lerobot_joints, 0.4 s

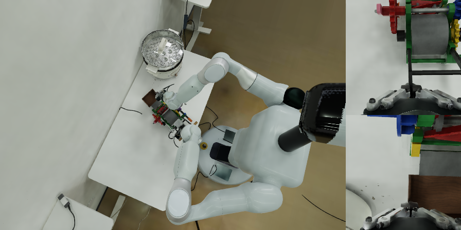R joints -145 -84 59 71 -7 -19 -37, 683 -171 81, 59 -25 -77, 39 92 -1, 3. L joints -34 -60 90 -112 -144 20 -55, 424 47 139, 26 -9 -96, -41 -91 -2, 6. Camera 390 213 1336, 9 -21 -97, -93 -37 0
{"right_j1.pos": -145.4, "right_j2.pos": -84.3, "right_j3.pos": 58.6, "right_j4.pos": 71.0, "right_j5.pos": -6.8, "right_j6.pos": -18.7, "right_j7.pos": -36.7, "right_grip.pos": 3, "left_j1.pos": -34.2, "left_j2.pos": -59.6, "left_j3.pos": 90.0, "left_j4.pos": -111.6, "left_j5.pos": -143.9, "left_j6.pos": 19.6, "left_j7.pos": -54.8, "left_grip.pos": 6}

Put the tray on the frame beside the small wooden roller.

{"right_j1.pos": -146.9, "right_j2.pos": -82.5, "right_j3.pos": 61.5, "right_j4.pos": 73.0, "right_j5.pos": -9.1, "right_j6.pos": -21.0, "right_j7.pos": -38.4, "right_grip.pos": 0, "left_j1.pos": -34.2, "left_j2.pos": -59.6, "left_j3.pos": 90.0, "left_j4.pos": -111.6, "left_j5.pos": -143.9, "left_j6.pos": 19.6, "left_j7.pos": -54.8, "left_grip.pos": 0}
